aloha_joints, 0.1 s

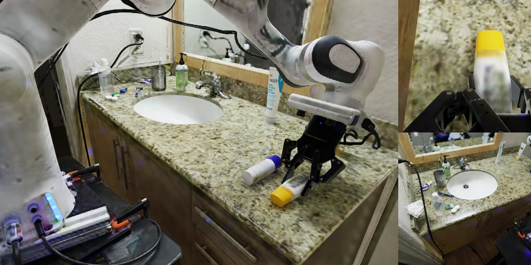R joints -18 49 -28 -81 0 95 -36, 398 -421 16, -58 8 -81, 14 99 0, 44. Camera -98 -579 373, 66 61 -43, 68 -73 2
[-0.306, 0.856, -0.494, -1.414, 0.007, 1.664, -0.625, 0.51]

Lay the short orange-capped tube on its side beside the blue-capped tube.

[-0.306, 0.857, -0.494, -1.412, 0.007, 1.664, -0.627, 0.12]
